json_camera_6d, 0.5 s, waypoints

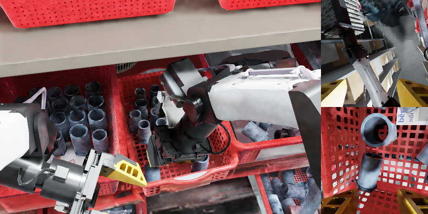R 15 105 785, -34 53 78, 91 -3 42, 41. L -40 142 579, 92 33 21, 22 -88 42, 54. Camera 738, 0 -67 -74
{"right": {"position": [0.015, 0.105, 0.785], "rotation": [-0.250, -0.849, 0.467, 0.906, -0.034, 0.422], "gripper": 0.041}, "left": {"position": [-0.040, 0.142, 0.579], "rotation": [-0.326, 0.340, 0.882, 0.222, -0.879, 0.422], "gripper": 0.054}}

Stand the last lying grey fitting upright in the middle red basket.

{"right": {"position": [0.002, 0.114, 0.795], "rotation": [-0.260, -0.772, 0.580, 0.871, 0.072, 0.486], "gripper": 0.040}, "left": {"position": [-0.044, 0.140, 0.580], "rotation": [-0.320, 0.151, 0.935, 0.268, -0.932, 0.243], "gripper": 0.053}}
